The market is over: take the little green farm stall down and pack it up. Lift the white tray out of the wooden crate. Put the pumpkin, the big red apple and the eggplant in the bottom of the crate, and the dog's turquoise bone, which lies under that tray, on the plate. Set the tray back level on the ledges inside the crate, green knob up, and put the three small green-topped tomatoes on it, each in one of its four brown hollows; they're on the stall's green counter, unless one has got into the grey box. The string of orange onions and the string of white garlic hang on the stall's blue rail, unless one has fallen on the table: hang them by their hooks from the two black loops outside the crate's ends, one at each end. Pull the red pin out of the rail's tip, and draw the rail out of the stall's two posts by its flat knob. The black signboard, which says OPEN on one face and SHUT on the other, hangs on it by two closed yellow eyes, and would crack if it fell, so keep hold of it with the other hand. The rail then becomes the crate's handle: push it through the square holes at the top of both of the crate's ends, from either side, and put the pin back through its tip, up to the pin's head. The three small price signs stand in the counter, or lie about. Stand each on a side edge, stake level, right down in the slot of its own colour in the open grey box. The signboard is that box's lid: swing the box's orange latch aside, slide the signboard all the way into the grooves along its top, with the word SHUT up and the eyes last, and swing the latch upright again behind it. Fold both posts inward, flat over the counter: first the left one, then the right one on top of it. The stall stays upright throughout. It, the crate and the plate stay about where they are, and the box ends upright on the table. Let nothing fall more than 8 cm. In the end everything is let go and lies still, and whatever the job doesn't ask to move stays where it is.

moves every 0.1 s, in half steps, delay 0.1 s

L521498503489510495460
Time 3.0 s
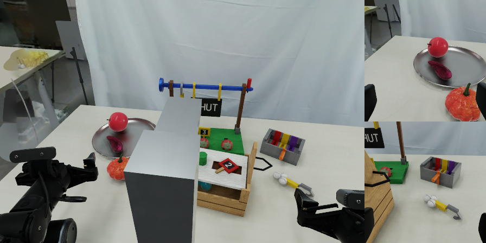C534 R573598329503526597600506495100 L429598355490524597599499510100

L541498506478522489460
L578494511459538483471
L607490513445552479490
L633488514435560483500
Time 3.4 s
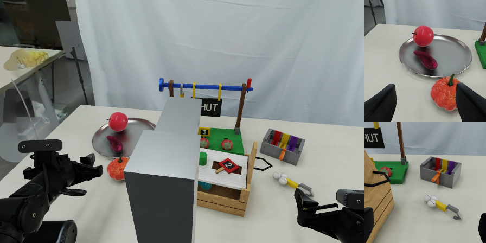C534 R573598329503526597600506495100 L439597357509543590600493494057

L649488513430564490500
L661490512432564502500
L669492509432562507500
L673496508444558518500
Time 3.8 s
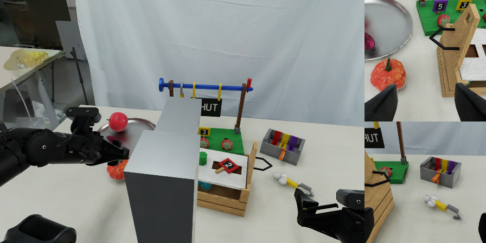C534 R573598329503526597600506495100 L461595359535569563592485465057

L673500506453556525500
L673504506468552529500
L669508507480548531500
L665510507492544529500
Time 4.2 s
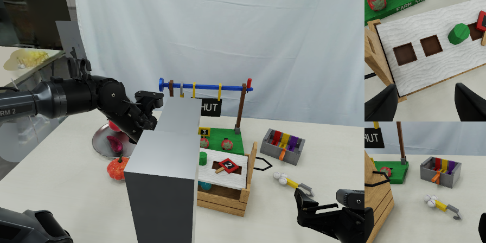C534 R573598329503526597600506495100 L490595361539587529579485440057

L663512509502542526500
L646516508509536519500
L632516508512530512500
L604516506511522505500
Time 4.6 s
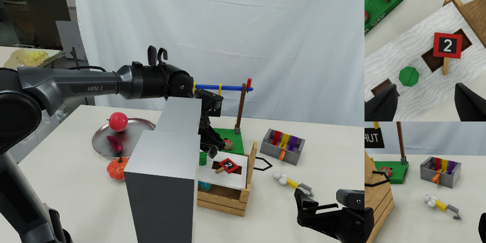C534 R573598329503526597600506495100 L519598364533592522561497421057

L584514506510516501500
L553522507506508499500
L538526509504504497500
L523518507
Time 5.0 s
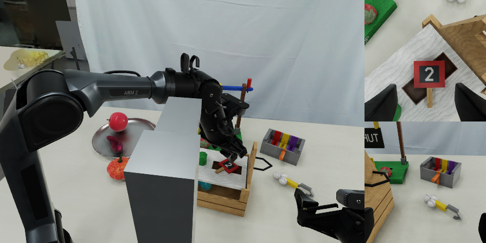C534 R573598329503526597600506495100 L528602365533592522556500417057

L517508504
L512502502
L510500501
L510500501
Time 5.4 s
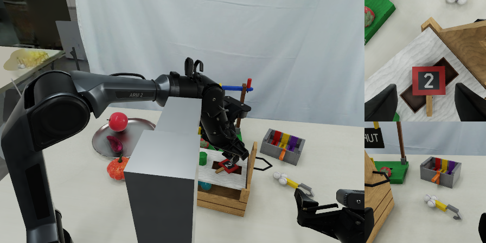C534 R573598329503526597600506495100 L529603365533592522556500417057

L508500501
L504498501
hold
hold
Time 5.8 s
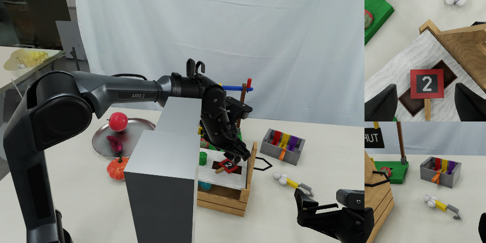C534 R573598329503526597600506495100 L530603365534591523556500417057

hold
L509514505
L518530510502498498500
L524546513
L524554513
L516552512
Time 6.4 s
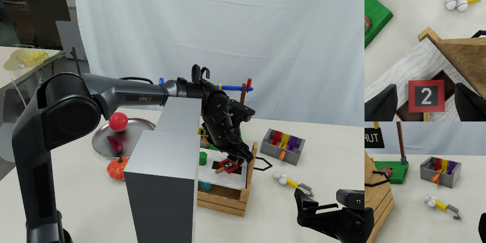C534 R573598329503526597600506495100 L534607367535590524556500417057

L508546511
L501530506
L496518503
L492512501
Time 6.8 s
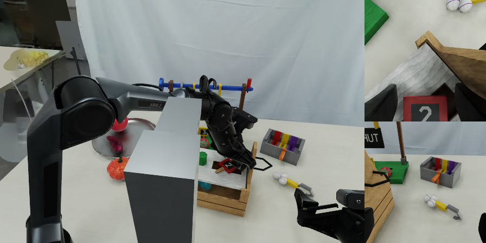C534 R573598329503526597600506495100 L537613369536590524556500417057

L490510501
L490510499
L494508499
L496504499498500500475
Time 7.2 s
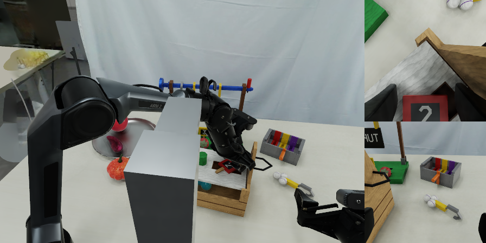C534 R573598329503526597600506495100 L536614368535591524556500417057

L498500500500500500475
L498500500500498500487
L498500500500498500490
L498500500500500500490
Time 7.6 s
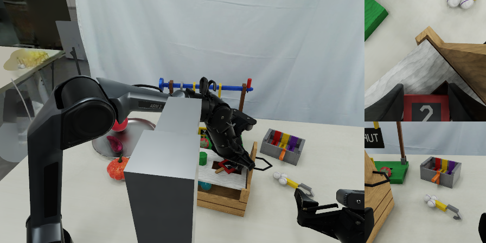C534 R573598329503526597600506495100 L536614368535591524556500417043

L498500500500500500490
L498486500
L498474500
L498476500
L500476500
L502478502
L502482502
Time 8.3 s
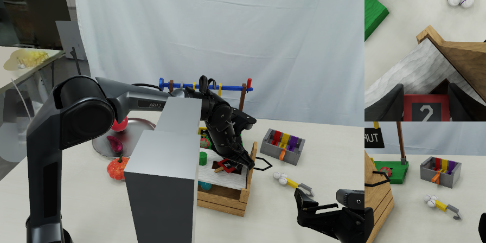C534 R573598329503526597600506495100 L535613368534591523556500417043

L502482502
L502482500
L502486500
L502490500
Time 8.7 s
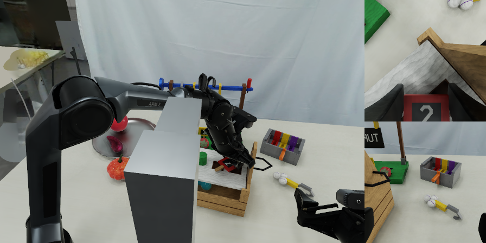C534 R573598329503526597600506495100 L535612368534591524556500417043

hold
hold
hold
hold
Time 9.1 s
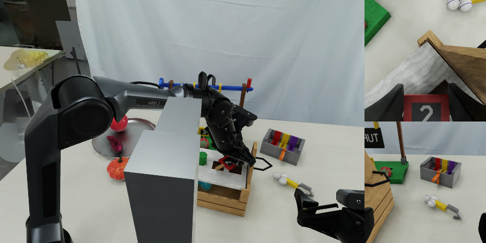C534 R573598329503526597600506495100 L536611368535591524556500417043

R495480509493498505460 L498482502500498498490
R490458516487498510460 L497464506500494498490
R480420541476496519460 L495448521494478489490
R470392563467492525460 L493440535489462479490
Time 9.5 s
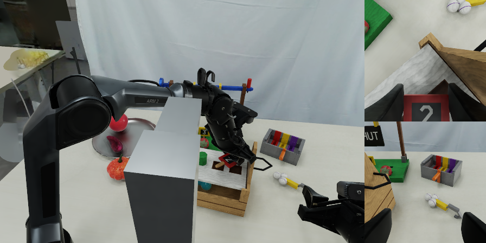C534 R573594330502531595600508495060 L536607369535590524558500418043

R462380588461488528469 L496434547479442465490
R458380603459484528486 L499430553473430453490
R455388613461478524500 L505428552466426444490
R454392616463476523500 L511424553465426436490
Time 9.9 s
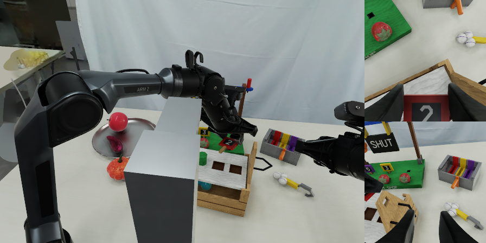C534 R566572347488552585597524499023 L534596377544585528581476446043

R454398618469474521500 L518422554464430430490
R454402616474474520500 L520420554464432428490
R456416605486476518500 L521420552462436429490
R458428593494480515500 L521418552461438427490
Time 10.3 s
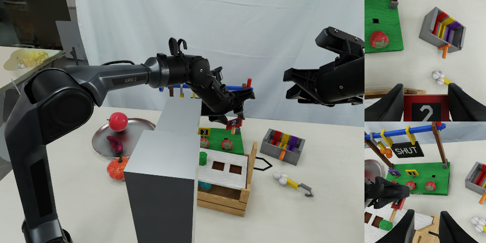C534 R559555368471562573593535507023 L536584385560572533579440487043

R464444574502486512500 L523414549468448430490
R470458561507492509500 L523414547474456433490
R474486544505496505500 L525416537491472447490
R479504535 L526422529502482457490
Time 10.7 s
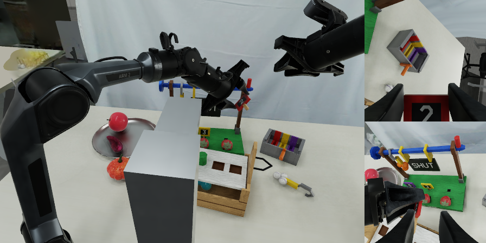C534 R555549377464560572591539513023 L540574391572557540556419515043

R486506526 L525426523520492471490
R494500517 L527430520531498479490
R497498510 L526438513537504489490
R499498508 L525446509540506494490
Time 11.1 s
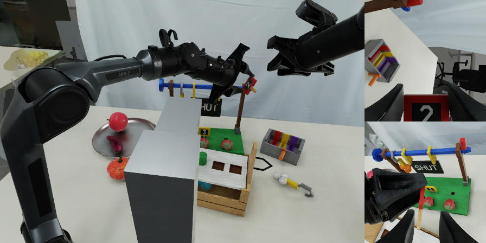C534 R553550380463559572591540513023 L544562396578540548542410507043

R499498508 L521462505534504497490
R499498508 L517472504526502500490
R499498506 L513484504516500500490
R499498504 L509492505510500499490
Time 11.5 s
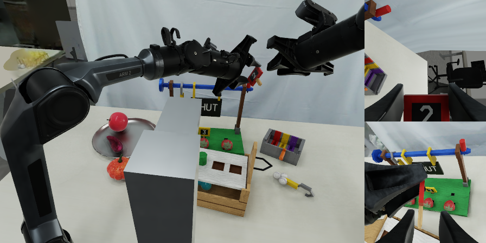C534 R553550381463559572591540513023 L546557396579533551542409494043

R498496502 L507498505506500499490
R498496500 L505502505
L505502505
L505504505
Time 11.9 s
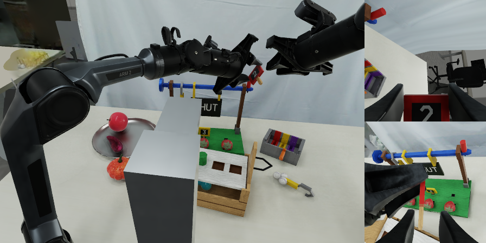C534 R553550381463559572591540513023 L547556396580532551542410491043

L505504503
L504502501
hold
hold
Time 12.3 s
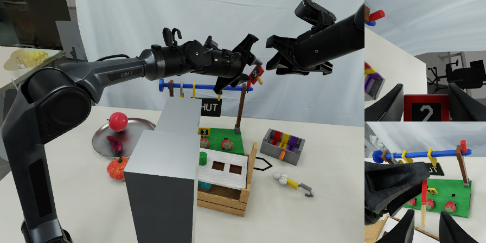C534 R553550381463559572591540513023 L547556397580531552541409491043

hold
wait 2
R494508513
R485514524502498502500
R483522535
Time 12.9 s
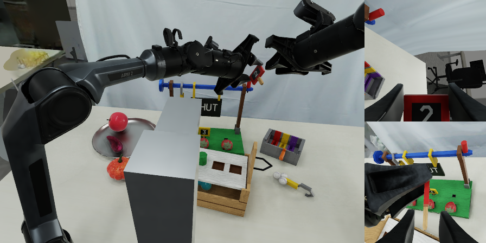C534 R552550382463558572590540514023 L547557396580531552541409491043

R483530537
R482530533
R486528526
R492520515
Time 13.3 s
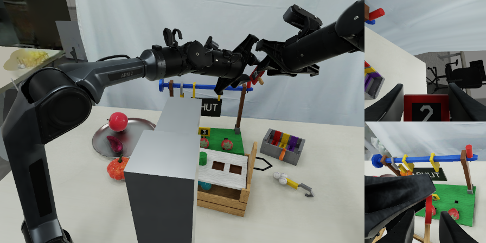C534 R549554388463557573590541514023 L547556396580531552541409491043

R495514507
R496510503
R498508500
R498508500498500502477
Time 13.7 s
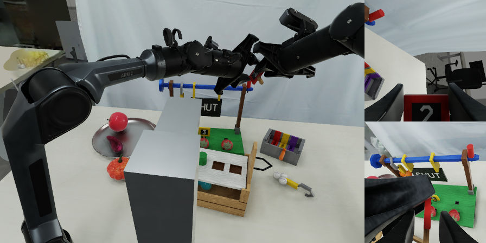C534 R549555389463557573590541514023 L547556397580531552541409491043

R498508500498500502477
R498506500498500502492
R498506500498500500495
R498504500
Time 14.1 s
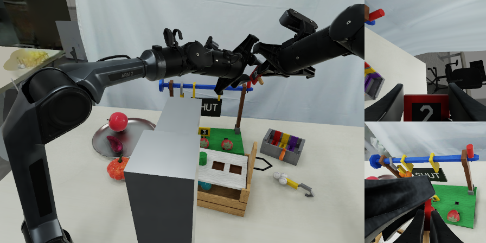C534 R549555390463557573590541514005 L547557397579531552541409491043

R498504500498500502496
R498504500
R498504498
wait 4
L500498500500500498514
L500498500500500498514
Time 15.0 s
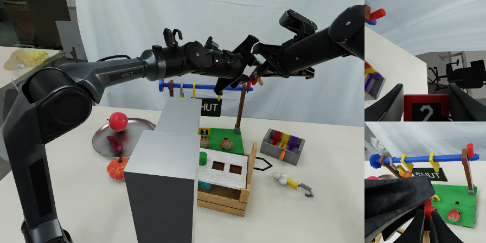C534 R549555390463557573590541514005 L547557397579531552542410491044

L500498500500500500509
R502496500
R502494500
R502494500
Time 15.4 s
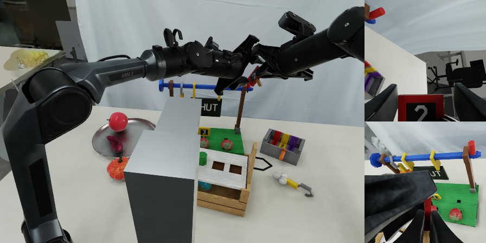C534 R548556389462558572590542514005 L547557396580531552541409491055

R502494500 L481494493
R502494500 L463488483
R502494500 L448486475
R502496500 L439486470500498502500
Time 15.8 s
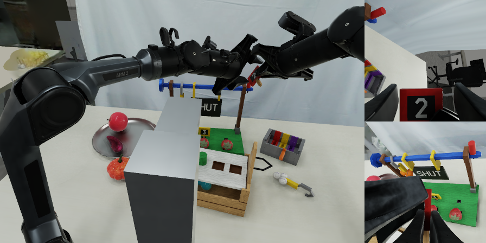C534 R548556389462557572590542514005 L544555393580531552541409490055

R516518512495506495495 L420504479504498514500
R527542522488514490495 L403524487508498525500
R550580541477528483495 L372544494512498541500
R566610555471540480495 L348554493515498550500
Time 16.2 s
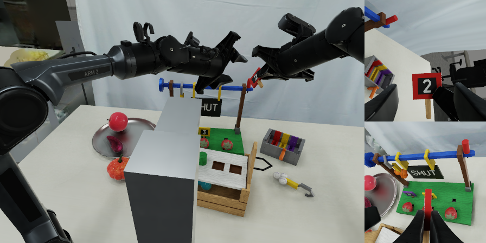C534 R552561392469563571592539506005 L529555390576536554549414488055

R580628566472548476495 L331558491516498556500
R587632571476552473495 L329558490516498558500
R589630570482552472495 L329560488517496560500
R588628568488550469495 L326560486515496563500
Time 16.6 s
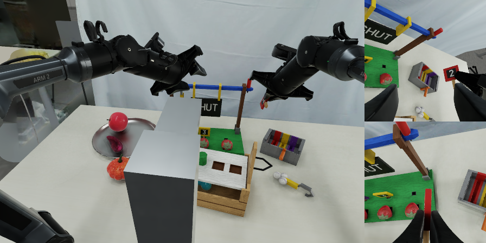C534 R563582400494577563594525478005 L504561389564549559570431482055

R584622565496544468495 L326560484515494565500
R579618562500538468495 L326558482513492565500
R570602551504528473495 L329558479513490565500
R560586540507520477495 L333556477511488565500
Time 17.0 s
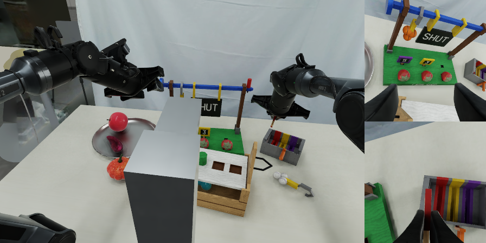C534 R579606410527579555587504451005 L472569386539562568591464480055

R538564527508510485495 L356550478508490557500
R520550515505502491495 L376542479505490552500
R507530507 L409532483501494538500
R504516501 L431526485500494528500
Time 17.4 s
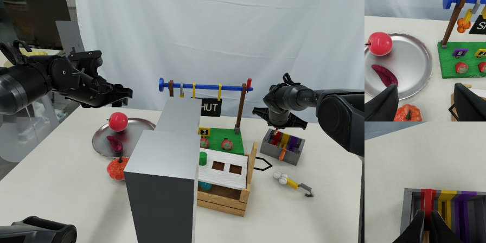C534 R584615413534576556585501447005 L452574384519566573598490484055

R504506499 L460520491498496516500
R504506499 L479516493497498508500
R504506499 L489512495497498505500
R504504499 L494510497
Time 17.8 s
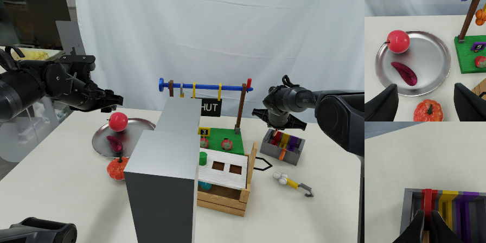C534 R583615414534575556585500448005 L446575382512566574599499485055

R504504497 L495512497
R504504497 L494510497
L495510497
L498506498
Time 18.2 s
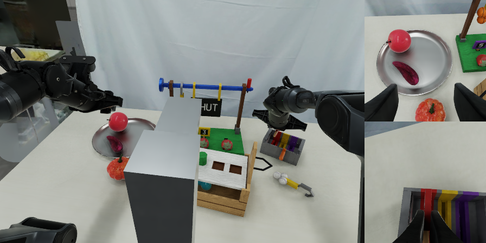C534 R584616413534575556586500449005 L446576382511567574599500485055

L498504498
hold
hold
hold
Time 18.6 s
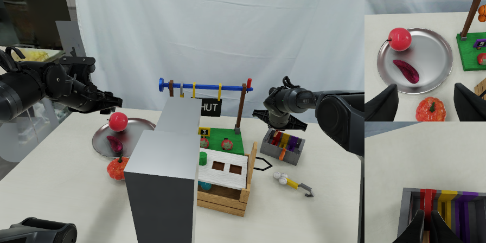C534 R584616413534575556586500449005 L446576382511567573599500485055

hold
R500512502
R502526502502504500495
R505534503
R507536505
R505528507
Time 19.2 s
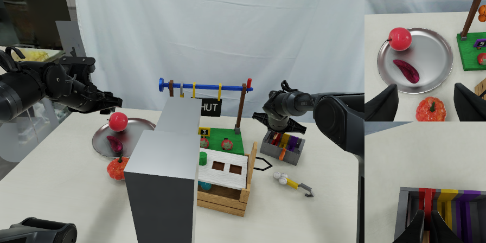C534 R585620414535575557585500447005 L445576382511567573599500485055

R505522509
R503512508
R501504506
R501498504
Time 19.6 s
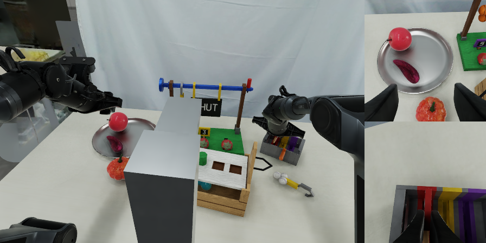C534 R585624414535575556585500447005 L445576382511567573599500485055

R501494504
R501494506
R501496504
R501496504
hold
